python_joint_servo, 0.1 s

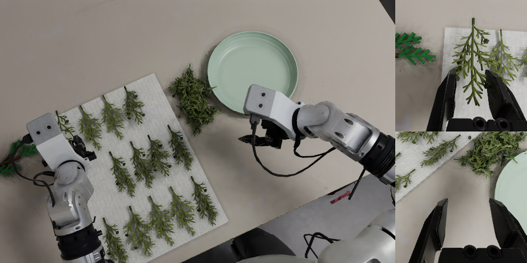R joints -35 -71 32 -15 61 46 28, 301 -130 93, 41 57 -71, 80 -60 -2, 47. L joints -38 29 0 13 -42 67 19, 414 207 44, 71 4 -70, 6 -100 1, 31. Camera 89 54 926, 27 -11 -96, -36 -93 0
right.servo_j([-0.604, -1.238, 0.562, -0.270, 1.057, 0.800, 0.483])
right.gripper.move(0.047)
left.servo_j([-0.658, 0.510, 0.002, 0.235, -0.726, 1.162, 0.333])
left.gripper.move(0.031)

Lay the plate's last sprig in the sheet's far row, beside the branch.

right.gripper.move(0.048)
left.servo_j([-0.666, 0.516, -0.012, 0.259, -0.720, 1.151, 0.315])
left.gripper.move(0.000)
